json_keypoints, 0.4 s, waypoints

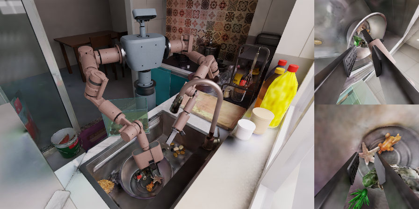R 626 -225 -131, 30 15 -94, -10 -98 -19, 30. L 561 -105 3, 26 -72 -65, 66 -36 66, 30. Camera 1101 -463 706, -73 38 -56, 46 89 0
{"right": {"points": [590.3, -243.3, -17.9, 628.8, -200.8, -126.3, 624.0, -250.0, -135.6]}, "left": {"points": [530.4, -19.5, 81.2, 577.5, -114.4, 19.6, 544.7, -96.5, -13.0]}}

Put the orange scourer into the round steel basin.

{"right": {"points": [589.3, -246.8, 2.4, 626.9, -204.0, -106.3, 622.2, -254.0, -115.6]}, "left": {"points": [529.8, -19.8, 81.1, 578.4, -113.9, 19.4, 545.4, -96.1, -13.5]}}
